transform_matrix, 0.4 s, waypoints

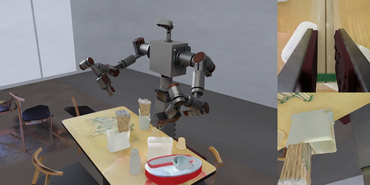R 483 -93 264, -42 35 -84, -64 -77 1, 82. L 496 526 236, -9 -63 -77, -99 15 0, 10. Camera 1325 1547 933, -52 -78 -34, -83 56 0
right matrix: 0.638 -0.643 -0.424 0.483 -0.540 -0.766 0.349 -0.093 -0.549 0.006 -0.836 0.264; gripper: 0.082
left matrix: -0.120 -0.988 -0.095 0.496 -0.762 0.153 -0.630 0.526 0.637 -0.003 -0.771 0.236; gripper: 0.010

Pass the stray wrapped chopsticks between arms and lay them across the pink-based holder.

right matrix: 0.639 -0.642 -0.425 0.483 -0.539 -0.767 0.348 -0.093 -0.549 0.006 -0.836 0.264
left matrix: -0.104 -0.990 -0.097 0.495 -0.739 0.143 -0.659 0.600 0.666 0.003 -0.746 0.231; gripper: 0.000
